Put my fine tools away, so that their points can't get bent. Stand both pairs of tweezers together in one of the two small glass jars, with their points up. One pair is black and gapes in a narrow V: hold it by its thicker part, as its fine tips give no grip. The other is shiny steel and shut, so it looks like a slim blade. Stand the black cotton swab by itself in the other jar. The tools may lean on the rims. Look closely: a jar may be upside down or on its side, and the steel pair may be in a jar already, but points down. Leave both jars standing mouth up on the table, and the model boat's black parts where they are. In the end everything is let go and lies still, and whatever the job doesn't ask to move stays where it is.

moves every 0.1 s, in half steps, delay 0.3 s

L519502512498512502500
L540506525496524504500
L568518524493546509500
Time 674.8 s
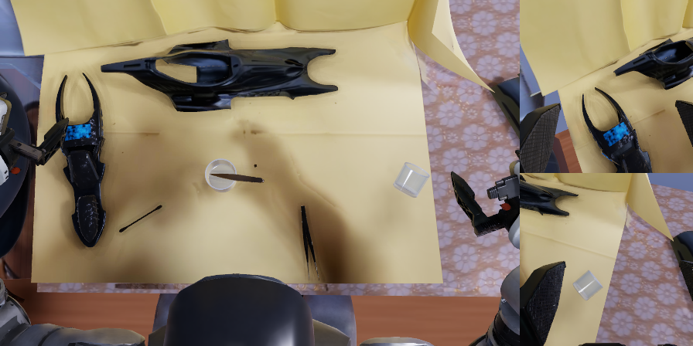C581 R567698284474560576595504530083e567695222 L428699305534559574592498460082e420691236

L588530516491562511500
L602544497493576511460
L611550482495584508460
L611556466498588504464
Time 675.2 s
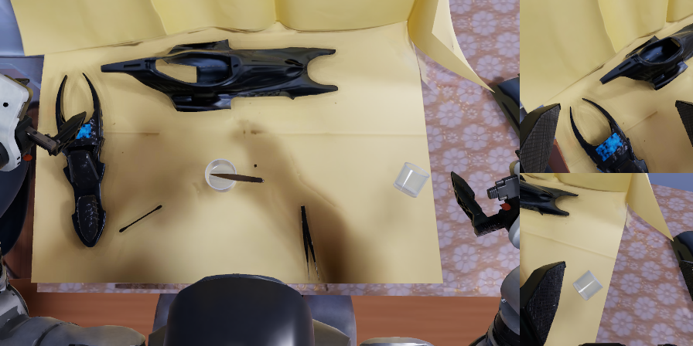C581 R567698284474560576595504530083e567695222 L436701308544561565583499444082e420689240

L609556458502588500482
L608560446507588493493
L607558438511588489500
L599556433513582485500e530524521
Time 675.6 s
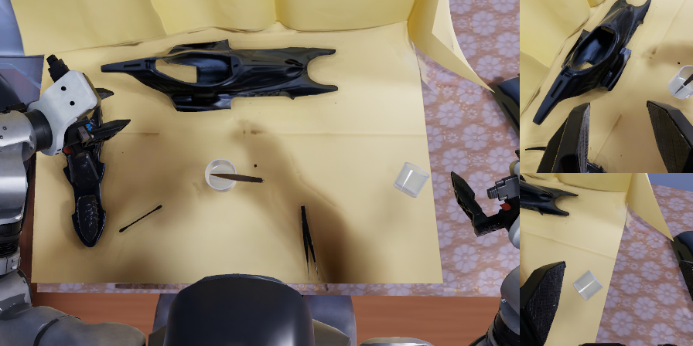C581 R567698284474560576595504530083e567695222 L455710305568564535546499411037e422689245

L590550432513574483500e530520521
L573538437509552485500
L560528447507534487500
L534512471505516493500
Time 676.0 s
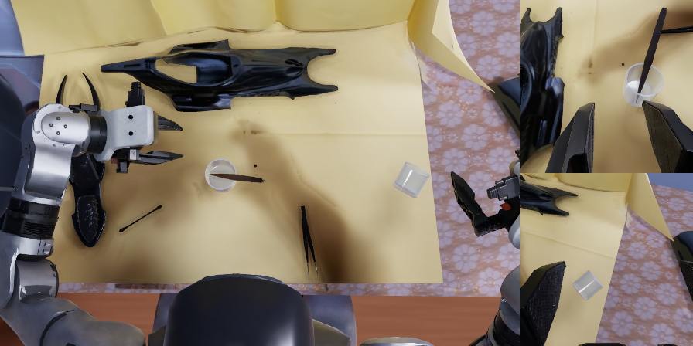C581 R567698284474560576595504530083e567695222 L474721295581558499497502400033e428695248

L519500488504508496500
L508494499
L506494501
L506494501
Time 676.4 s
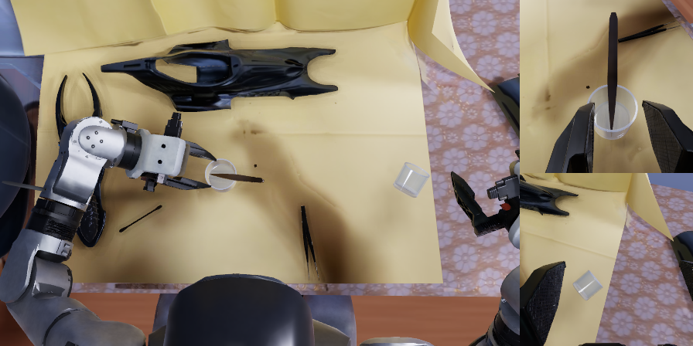C581 R567698284474560576595504530083e567695222 L483726286583554484478504402033e431697248

L506492501
L506492501
L506492501
L506492501
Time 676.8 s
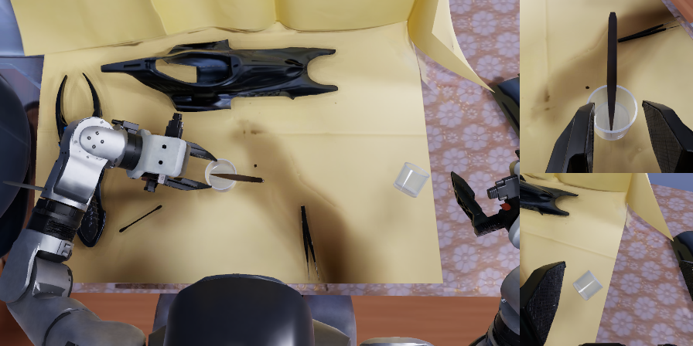C581 R567698284474560576595504530083e567695222 L483726286583554484478504403033e431698248

L506492501
L506492501
L506494501
L504494502
L504496502e496492504
L502496500
L502496500
hold
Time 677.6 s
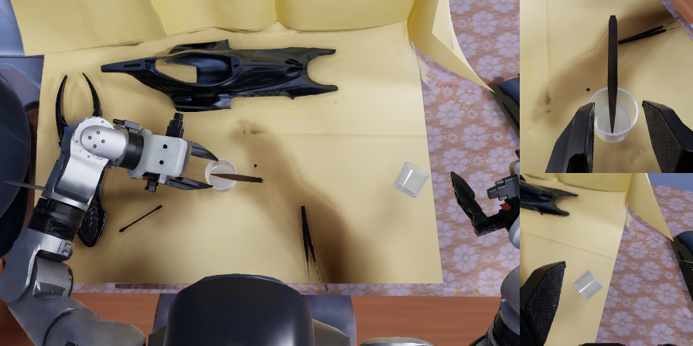C581 R567698284474560576595504530083e567695222 L483726286583554484477505403033e431697249

hold
L500496502
L500496502
hold
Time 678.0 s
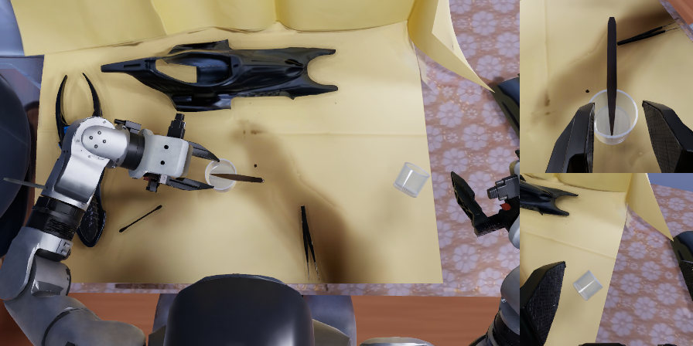C581 R567698284474560576595504530083e567695222 L484726286583553483477505403033e430697249

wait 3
L512508499502500502500
L524514498
L532520495501500506500
L534524495
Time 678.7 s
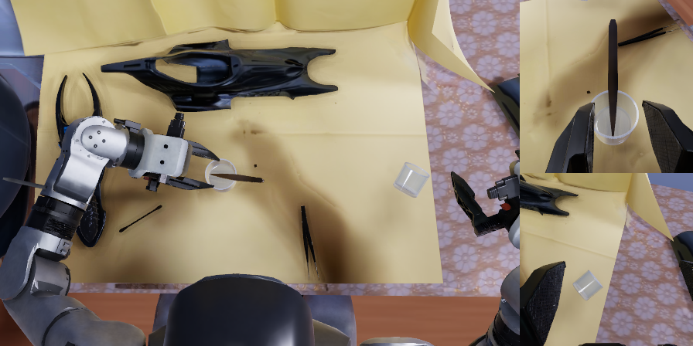C581 R567698284474560576595504530083e567695222 L484725286583553484477506403033e430697249

L530522495
L524518496e507502505
L516514497e500498504
L512510495
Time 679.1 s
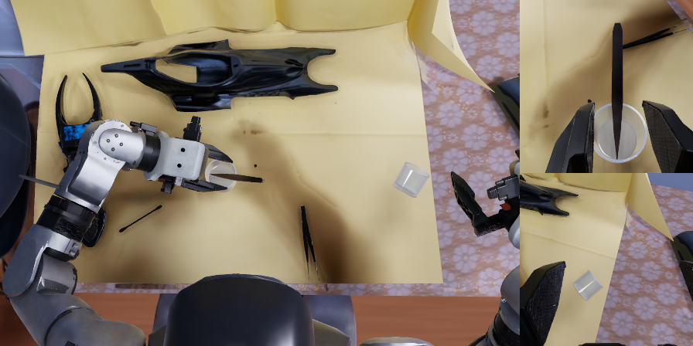C581 R567698284474560576595504530083e567695222 L489728286582554484477506403033e432698250

L508508497500498500468
L504504500500498500468
L504502498500500500482
L502504496498500500493
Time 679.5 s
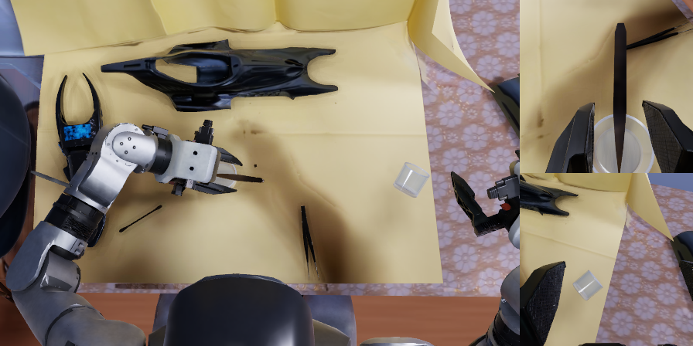C581 R567698284474560576595504530083e567695222 L492730285582555484477506403033e433698250

L502504496498500500493
L502504498498500500493
L502504498
L502504498
L502504498
L502504498
L500504498
hold
L500504498
L500504498
L500504498
L506484495
L514466495
L523434492
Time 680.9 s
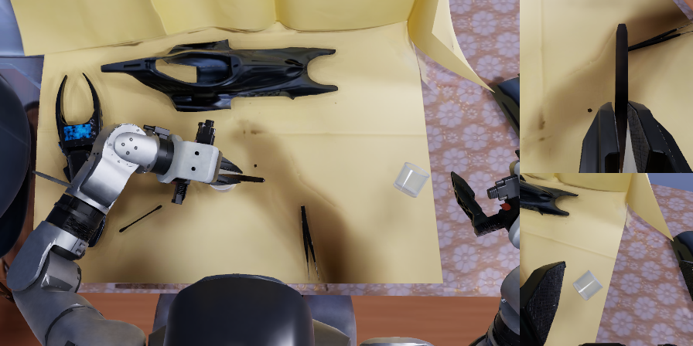C581 R567698284474560576595504530083e567695222 L492730285582555485478507403009e433698251

L530410493504500498493
L520426498526506500493
L508450501548512502493
L499472510563516505493
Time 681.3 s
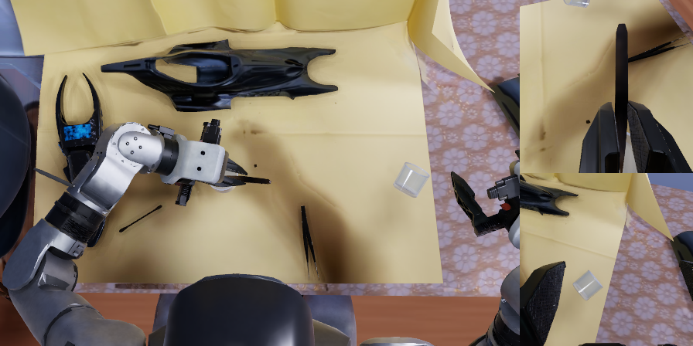C581 R567698284474560576595504530083e567695222 L495724284582556484477505403009e432697251

L497476512567518506493
L495480514567518508493
L493482515567520510493
L493486515567520514493
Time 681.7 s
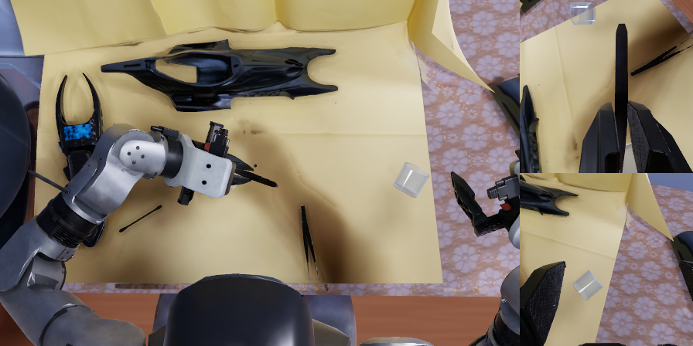C581 R567698284474560576595504530083e567695222 L496716284580560493471529409009e429694251

L493486515566522516493
L493490513564522518493
L493492513562524521493
L493492513562524525493
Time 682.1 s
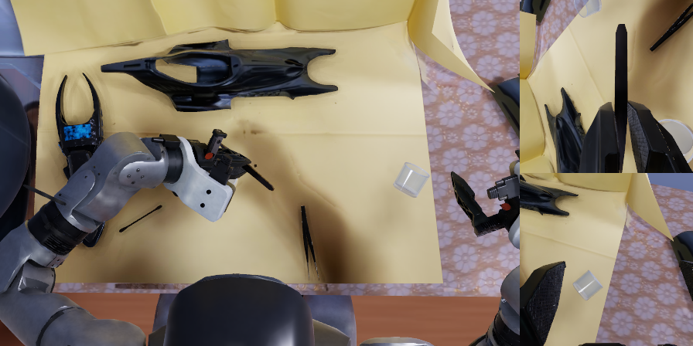C581 R567698284474560576595504530083e567695222 L495713287576565509458558430009e427691250

L493494515563524527493
L493496515561524529493
L491496515559524531493
L491496513557524533493
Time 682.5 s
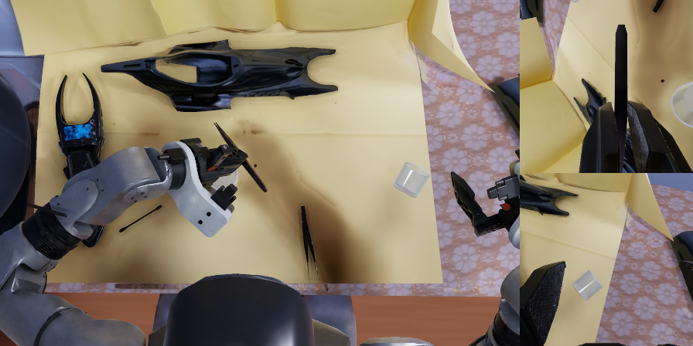C581 R567698284474560576595504530083e567695222 L494712289569568523442572461009e425689250

L489498513555524535493
L489500513553524537493
L487502515552524540493
L487504513550524542493
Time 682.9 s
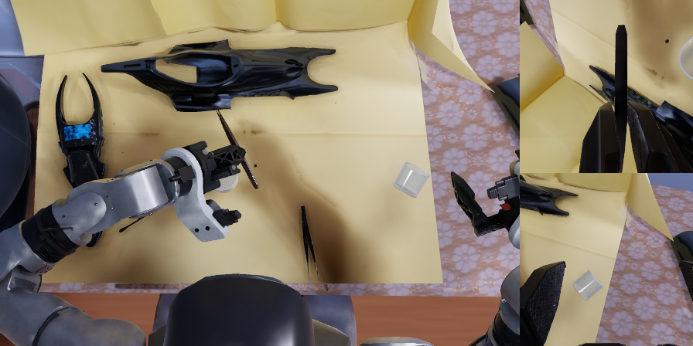C581 R567698284474560576595504530083e567695222 L493712290561570538426567495009e424687251

L487508513550524544493
L487510511548522546493
L487512511546522546493
L489512509540520543493
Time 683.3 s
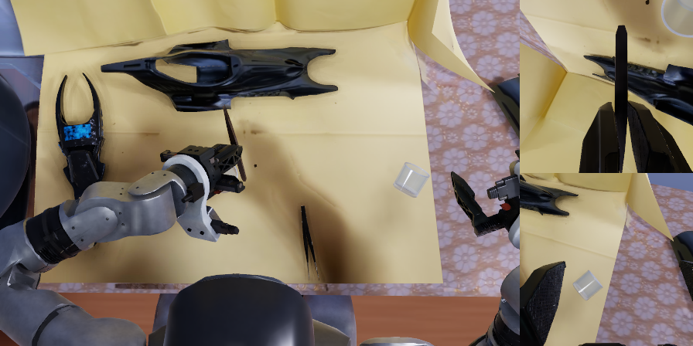C581 R567698284474560576595504530083e567695222 L492713292551569551414546524009e425686252

L489514507534518541493
L492518503525512530493
L492522501516508519493
L494514501509504509493
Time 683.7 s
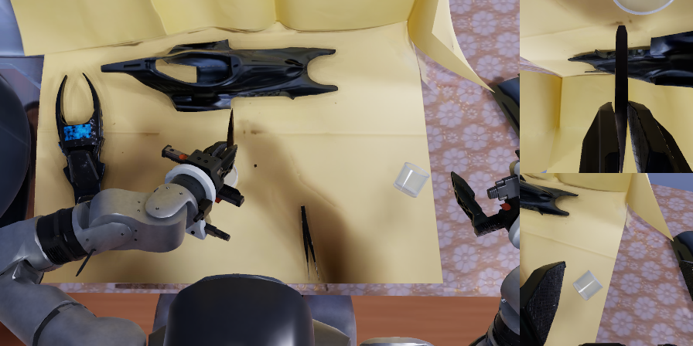C581 R567698284474560576595504530083e567695222 L490715293540567562411514543009e426686254

L496504502504502504493
hold
hold
hold
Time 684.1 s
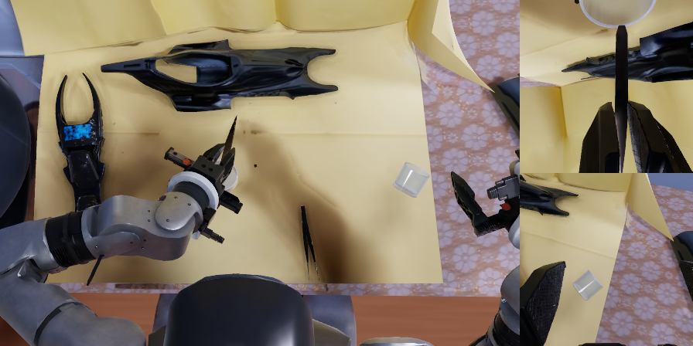C581 R567698284474560576595504530083e567695222 L489718293536566566412501548009e427687254

hold
L496510500
L494522499
L492534495
L491540493
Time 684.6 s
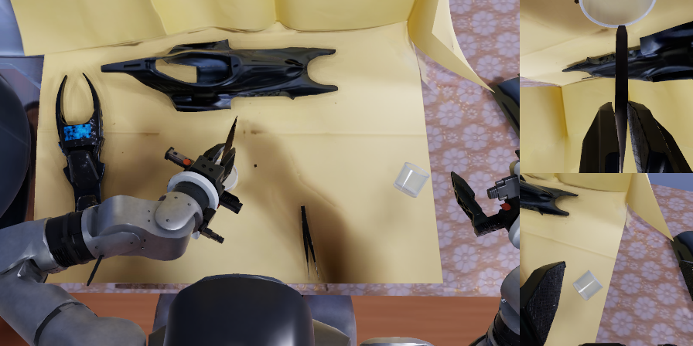C581 R567698284474560576595504530083e567695222 L489719293537566566412501548009e427687254

L493542493
L493538493
L497528494
L501520494
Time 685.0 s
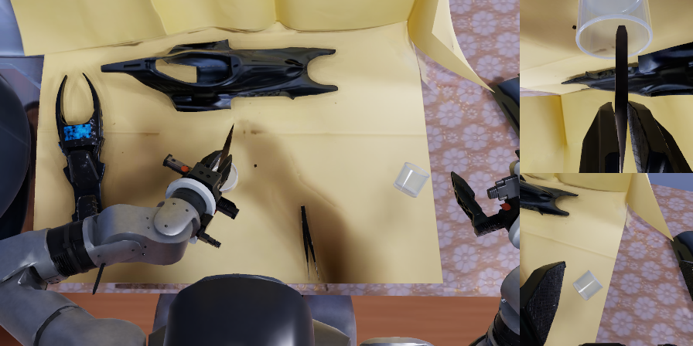C581 R567698284474560576595504530083e567695222 L487725292536566565412501548009e426690251

L504510498502500500523
L504504498502500498523
L504502498500500498516
Le498494504
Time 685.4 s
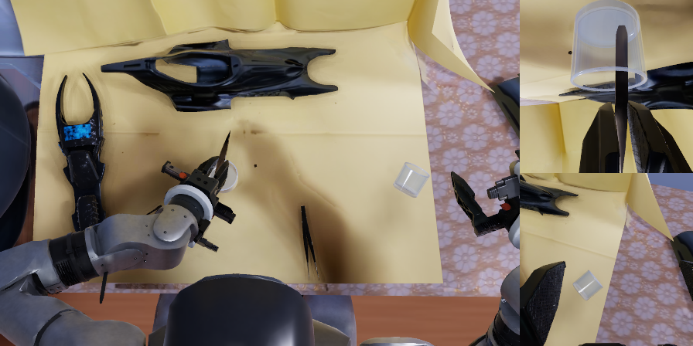C581 R567698284474560576595504530083e567695222 L486730291536566566412500548011e426692248

Le499492506
hold
L502502496
hold
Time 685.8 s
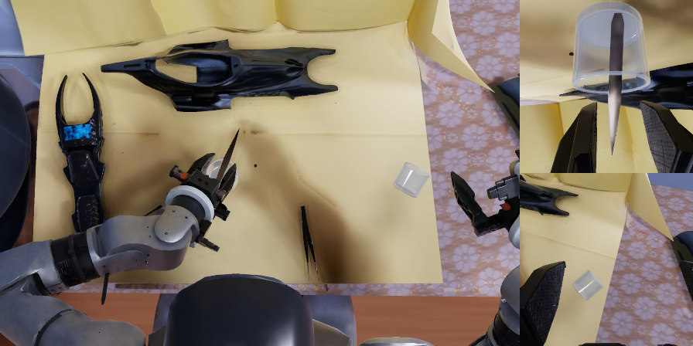C581 R567698284474560576595504530083e567695222 L486730291536565567412500548029e426692248

hold
hold
R497502514497492490500 L493488487
R492502529494484480500 L484474475
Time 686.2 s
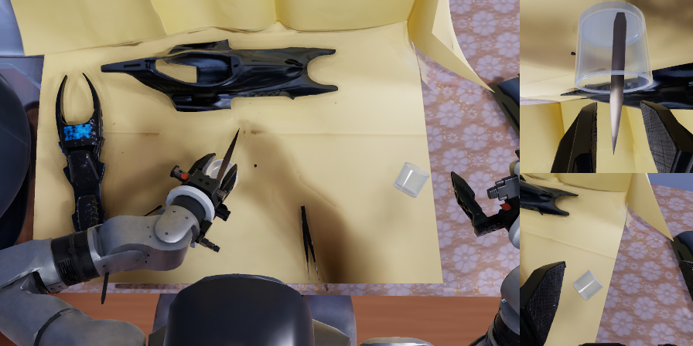C581 R567698284474560576595504530083e567695222 L487730291536565567412500548029e426691248

R489508539491470467500 L466462459491506509500
R488516541486460457500 L453456450483510516500
R485524537484450451500e528444520 L443466443468518529500
R485526531483442447500e528438518 L443480441459522536500
R476530522482434453500 L441498445449526539500
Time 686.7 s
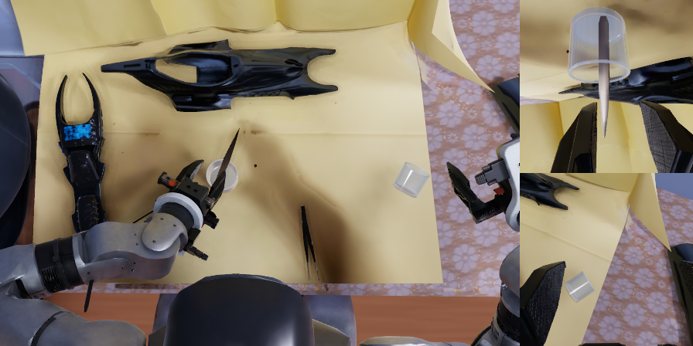C581 R566698288473564572592495539083e569693226 L483727288535567566412499548029e422687247

R478530520484432457500 L439512445445526539500
R481532512482430459484 L438522453443524539500
R484534505481428462484e505452532 L436528457443526539500
R488534501481426464491e501456534 L445536463445524535500
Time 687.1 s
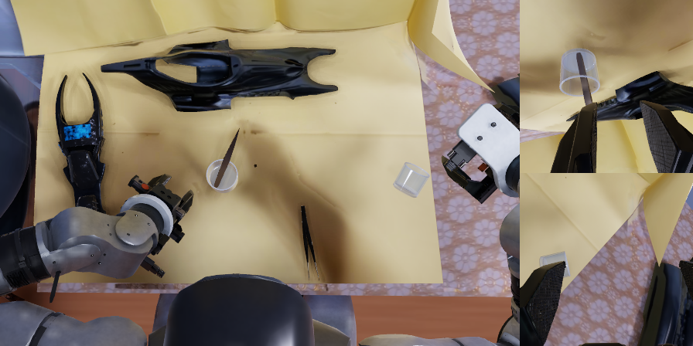C581 R563703295475581554564473571083e574681230 L470721280524586546421489561029e418670248

R488536497479424468500 L447540469451522532500
R485540491480422474500 L462542477462516523500
R493540489480422474500 L473542488473512516500
R493540485478422480500 L484528497487506509500
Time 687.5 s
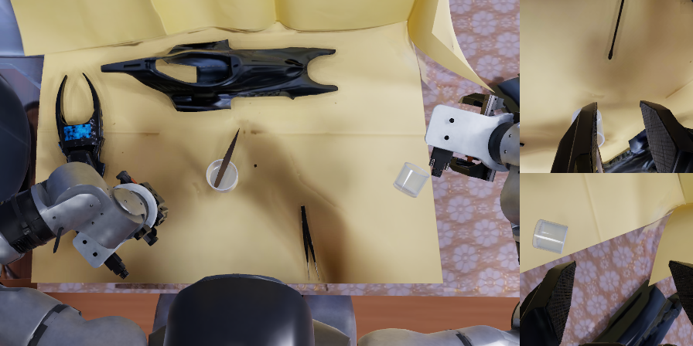C581 R561707296476590536526470592067e575674236 L462725275510598519433492574029e421668253

R495536484478422482500e478496550 L490512499494502505500e505492508
R496538480479420486500e478484550 L494502501e500480504
R496542474477420492500
R491544467476424500500 L498504496
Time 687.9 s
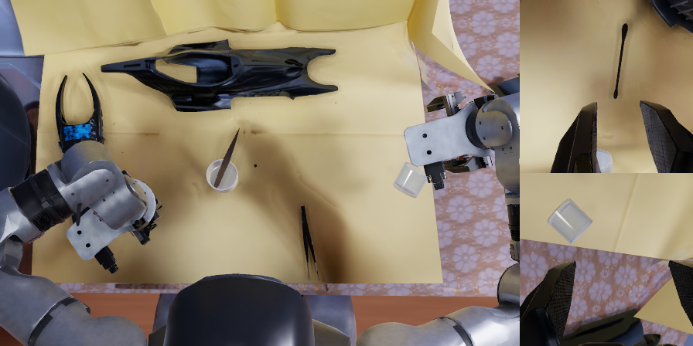C581 R557714294478597510469484594067e572675245 L457732272500600500440500580029e425672258

R493544464476430502500
R497538464484450503500
R497534466488468503500 Le502484504
R498516480496486502500 Le502484504
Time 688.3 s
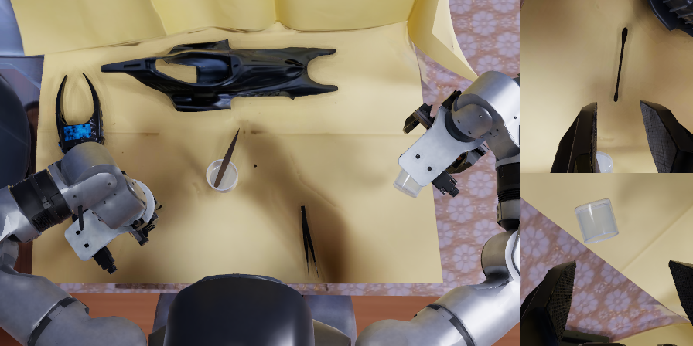C581 R556721291483598490432496573067e568673254 L457732271500600499441501580029e425670259

R498502498500494502500
R496496504 L500506496
R499496506
R499494506
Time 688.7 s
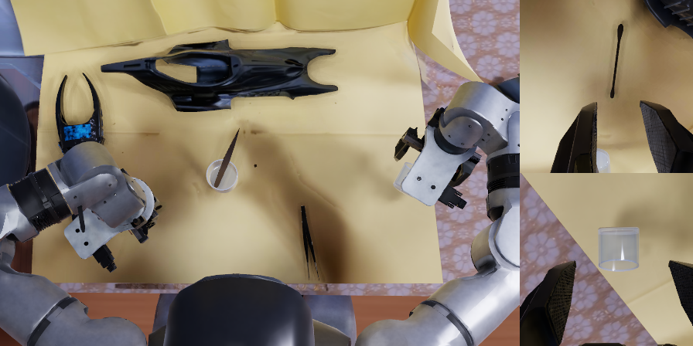C581 R555727285486596476417502555067e565675257 L457731272500600501440500580029e425668259

R499494506
R497494506
R499494506
R499494508
R499494506
R499494506
R499494506
R499494508
R501514508506500499500
R503534510510500497500
R503546510510500497500
R503544512510500497500
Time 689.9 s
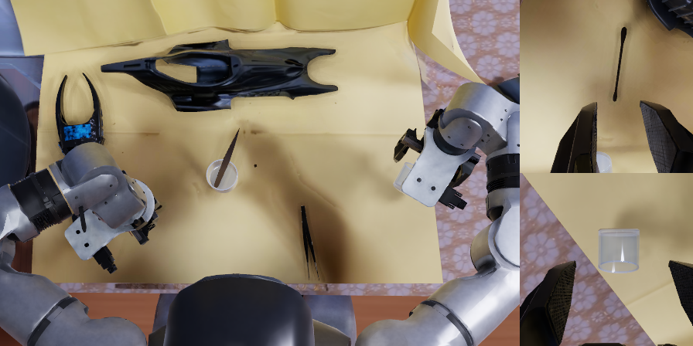C581 R555728284486596476416501554067e565675257 L457732272500600499440500580029e425668259

R501536510508500497500
R501528508
R499518508
R499512508
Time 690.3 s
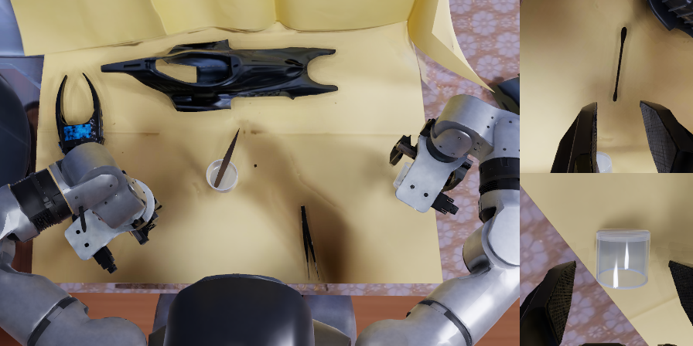C581 R556737284488597480415501553067e564678257 L457732272500600499440500580029e425668259

R499506508502502502460
R499502506502500502460
R499496508502500502460
R499494508504500500460
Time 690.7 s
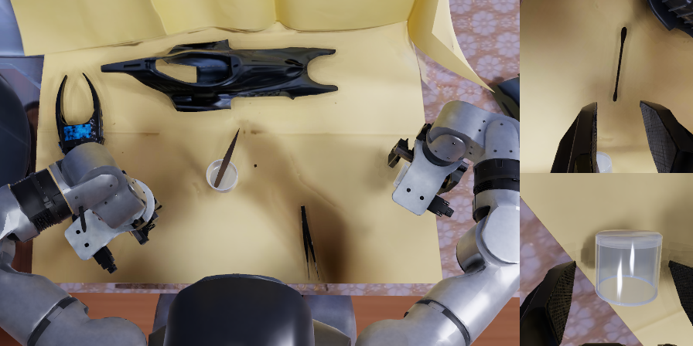C581 R556741284489598481415501553060e563680257 L457732272500600499440500580029e425668259

R499494508502502500460
R497494508502502502460
R497494508
R495494508
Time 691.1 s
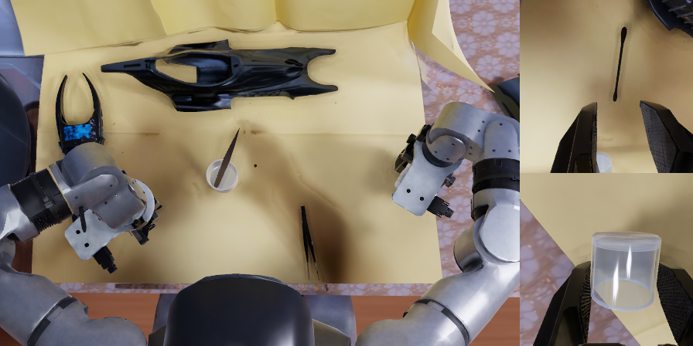C581 R556741284489597480415501553042e562680258 L457732272500600499440500580029e425668259

R495494508
R495494508
R495494508
R495494508
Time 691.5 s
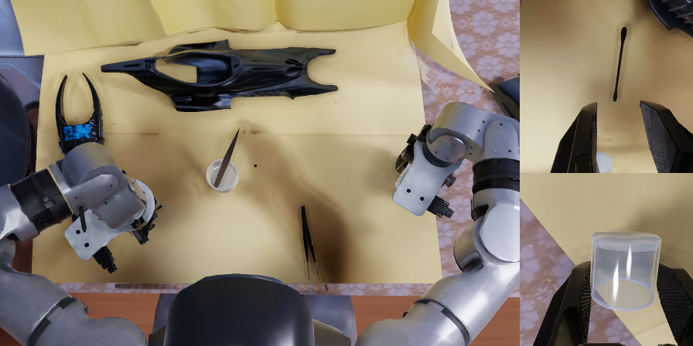C581 R556741284489597480415501553042e562680258 L457732272500600499440500580029e425668259

R495494508
R497496506
R498498504
hold
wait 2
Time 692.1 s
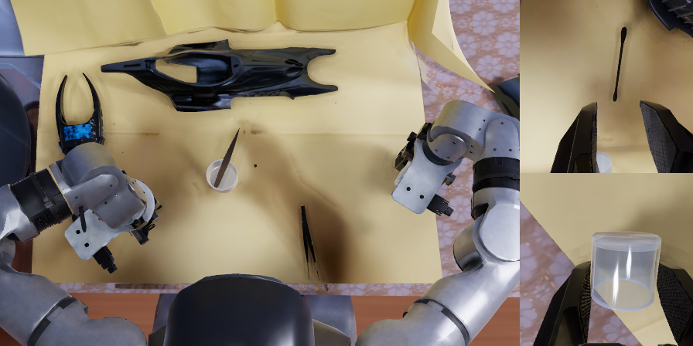C581 R556741285488597481416500554042e562680258 L457732272500600499440500580029e425668259

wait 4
R494480501
R488460503
R459444514521486506490
R435442520539472511490
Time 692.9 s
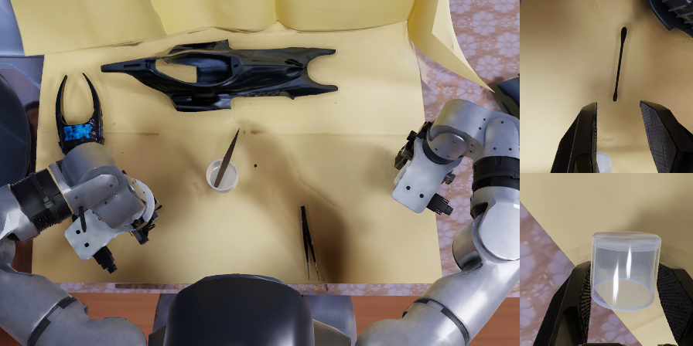C581 R556740285488598481416500554042e562680258 L457732272500600499440500580029e425668259

R412448528559456511490
R399460535571446508490
R397470541578444501490
R400474545582446497490
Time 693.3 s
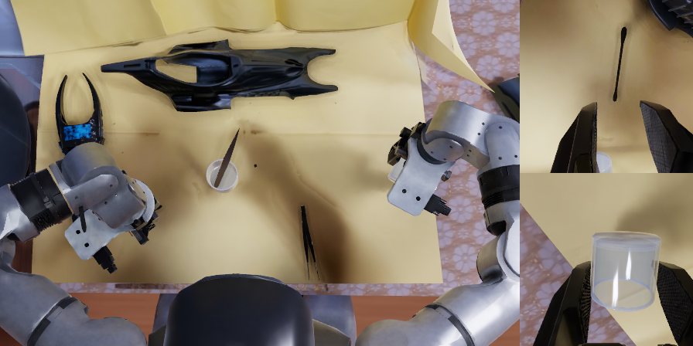C581 R552733287488599490412494548042e567676254 L457732272500600499440500580029e425668259

R404482547584450491490
R406488544585452484490
R421496541579460481490
R435504536570468480490
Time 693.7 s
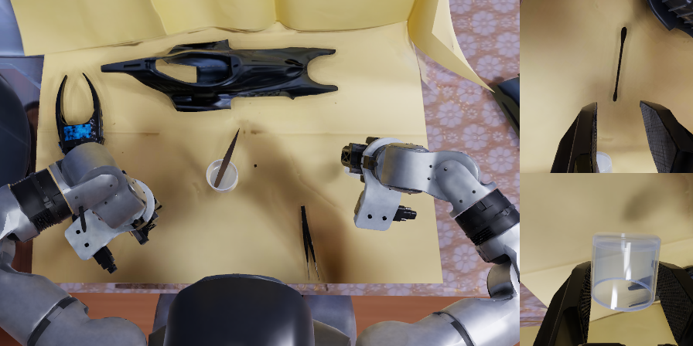C581 R532729292482594530402479506042e570678248 L457732272500600499440500580029e425668259

R458514526551480483490
R473520516533488489490
R491514509518494494490
R496504504508498497490
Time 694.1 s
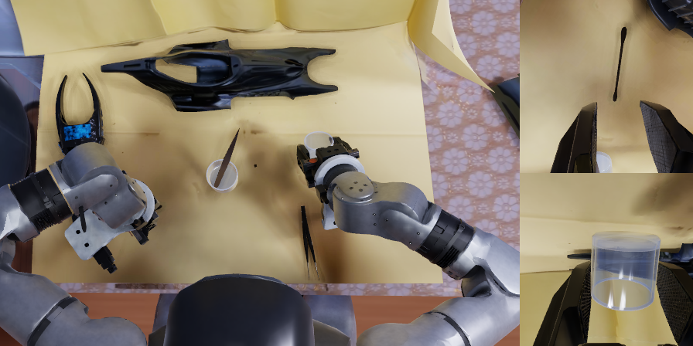C581 R518731298479576561403493476042e566688247 L457732272500600499440500580029e425668259

R498498502
hold
R498496500
R498496500
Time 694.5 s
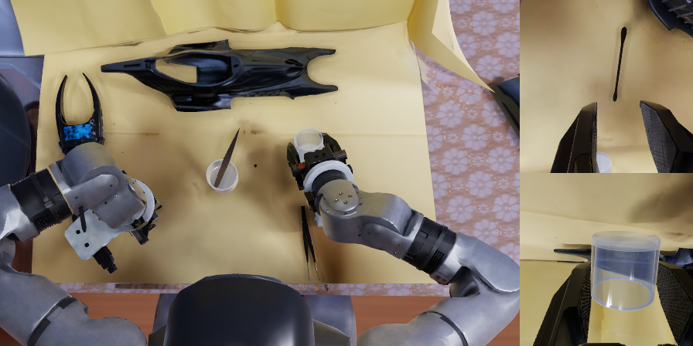C581 R516733300479571568404499471042e564691247 L457732272500600499440500580029e425668259

R496496500
R498496500
R498496500
R498496500
R498496500
R498496500
R498494502
R498504500
R498512500
R498516500
R498516498
R498510500
R496506500
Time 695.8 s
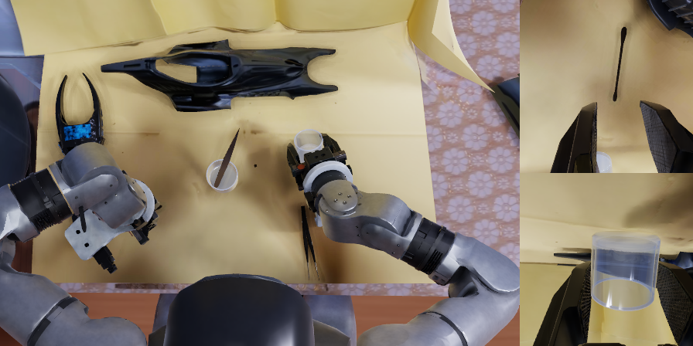C581 R516734300479571568404499471042e564692247 L457732272500600499440500580029e425668259

R496502500
Re503490508
R498498498502500502523e505488508
R498498496502500502523
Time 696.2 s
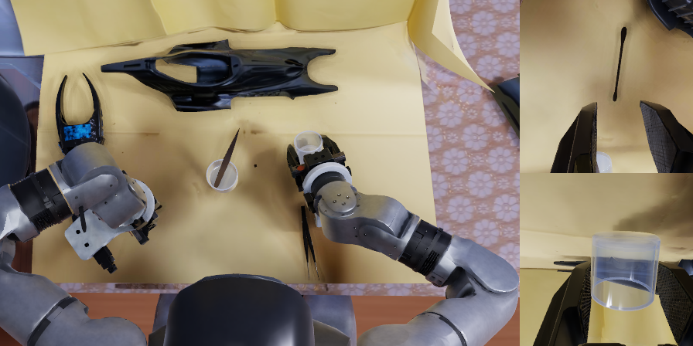C581 R516737300479571568404500471042e563693246 L457732272500600499440500580029e425668259

R495500494500500502520
R496498496
R496498498
R496496498
